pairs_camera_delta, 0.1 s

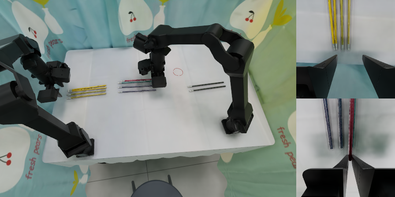R 45 -99 717, 3 47 88, -5 -88 47, 5. L -386 -36 645, 2 49 87, 15 86 -49, 50. Camera 634, 0 -45 -89

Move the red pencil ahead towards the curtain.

R: position x=+2 y=-25 z=+14 rotation rx=+0.0 ry=+3.7 rz=+7.3 grip=-5 | L: position x=+0 y=+0 z=+0 grip=+1
